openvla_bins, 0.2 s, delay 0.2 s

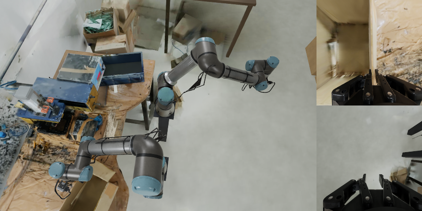R 751 -149 1586, 0 45 89, -100 5 -3, 45. L -488 449 1240, 0 45 89, -91 -36 19, 13. Camera 1449, 0 -45 -89

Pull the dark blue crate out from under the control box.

128 128 128 128 128 128 131 128 118 109 128 128 128 145
